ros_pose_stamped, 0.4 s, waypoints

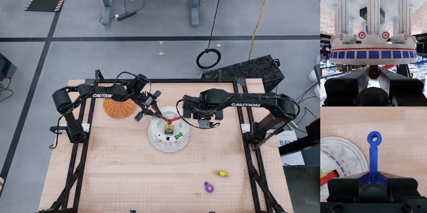R 79 -168 152, 14 5 -99, -4 -100 -5, 13. L 81 29 152, -54 -76 -36, 82 -58 1, 13. Camera -265 1 1040, 41 3 -91, 1 -100 -2
right_pose: {position: {x: 0.0791, y: -0.1680, z: 0.1523}, orientation: {x: -0.997, y: 0.023, z: -0.069, w: 0.024}}
right_gripper: {position: 0.0130}
left_pose: {position: {x: 0.0814, y: 0.0292, z: 0.1517}, orientation: {x: 0.732, y: 0.377, z: -0.503, w: 0.263}}
left_gripper: {position: 0.0125}

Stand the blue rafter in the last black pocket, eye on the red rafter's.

right_pose: {position: {x: 0.0082, y: -0.0511, z: 0.1940}, orientation: {x: -0.979, y: 0.022, z: -0.182, w: 0.085}}
right_gripper: {position: 0.0000}
left_pose: {position: {x: 0.0815, y: 0.0292, z: 0.1517}, orientation: {x: 0.732, y: 0.377, z: -0.503, w: 0.263}}
left_gripper: {position: 0.0000}
